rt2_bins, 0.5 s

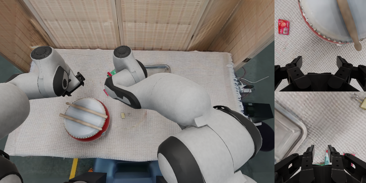R 587 57 89, 2 0 -100, -71 71 -1, 30. L 519 325 146, 1 1 -100, -76 65 0, 76. Camera 219 -14 889, 38 1 -92, 5 -100 2

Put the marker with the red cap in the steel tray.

0 159 168 122 128 130 120 1 128 128 128 128 128 127 27
